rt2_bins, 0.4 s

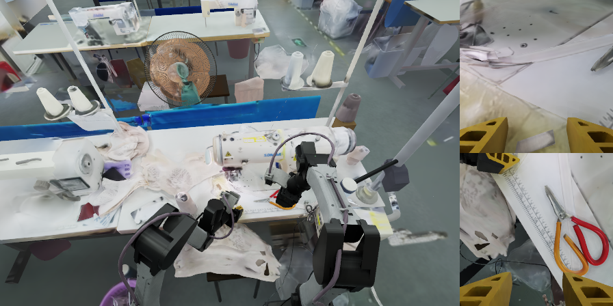R 332 -223 153, 17 29 -94, 87 -50 0, 37. L 384 -60 12, 68 -57 -47, -64 -77 0, 42. Camera -52 -22 871, 64 -4 -77, -8 -100 -2

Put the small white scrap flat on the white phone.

0 128 128 128 128 128 128 157 128 127 128 127 127 127 193
